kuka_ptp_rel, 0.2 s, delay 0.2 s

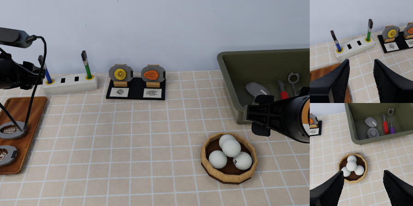R joints 48 72 -52 -40 58 76, 270 -167 219, 64 -11 -76, -17 -99 0, 66. L joints 14 97 -59 -77 26 93, 459 303 173, 78 -23 -59, -29 -96 0, 35. Camera 10 27 525, 70 1 -71, -1 -100 -2

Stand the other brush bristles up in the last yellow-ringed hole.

END
